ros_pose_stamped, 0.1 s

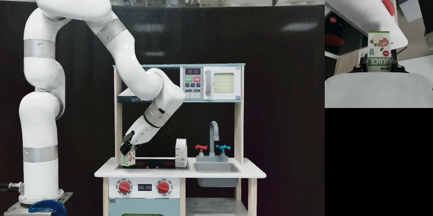R 237 161 82, -59 40 -70, -56 -83 0, 31. Camera 385 -857 269, -3 100 -4, 100 3 -1
pose: {position: {x: 0.2372, y: 0.1615, z: 0.0822}, orientation: {x: -0.881, y: 0.272, z: 0.369, w: 0.116}}
gripper: {position: 0.0308}

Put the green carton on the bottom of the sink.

pose: {position: {x: 0.2392, y: 0.1607, z: 0.0851}, orientation: {x: -0.883, y: 0.271, z: 0.365, w: 0.117}}
gripper: {position: 0.0277}
